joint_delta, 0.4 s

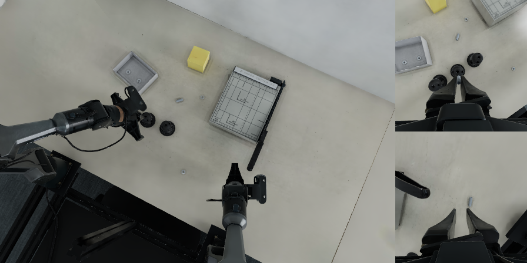R joints 18 79 -27 -10 36 90, 199 -260 53, 14 -8 -99, -90 -42 -10, 20. L joints -35 87 -44 0 28 -1, 268 120 101, 32 -21 -92, -55 -84 0, 7. Camera 130 -156 1101, 17 8 -98, 43 -90 0

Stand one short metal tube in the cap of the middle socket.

R493514493536551538501 L500500500500500500493
